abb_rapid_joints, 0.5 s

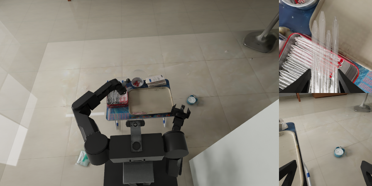R joints 10 4 -16 -110 -5 -11 28, 388 -371 86, 88 -38 -30, -40 -92 0, 99. L joints 67 -28 -77 71 68 -16 -67, 547 108 119, 17 -26 -95, -84 -54 -1, 40. Camera -197 -27 1294, 52 0 -85, -4 -100 -2
T_ROB_R: MoveAbsJ [10.1,4.4,-15.6,-109.6,-5.3,-10.6,28.5], vmax, fine, tool0;
T_ROB_R: g_MoveTo 99.1;
T_ROB_L: MoveAbsJ [67.0,-27.8,-77.0,71.3,68.1,-16.1,-66.7], vmax, fine, tool0;
T_ROB_L: g_MoveTo 40.2;

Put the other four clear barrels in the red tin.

T_ROB_L: MoveAbsJ [64.5,-32.4,-77.0,68.2,67.7,-18.0,-63.2], vmax, fine, tool0;
T_ROB_L: g_MoveTo 34.9;
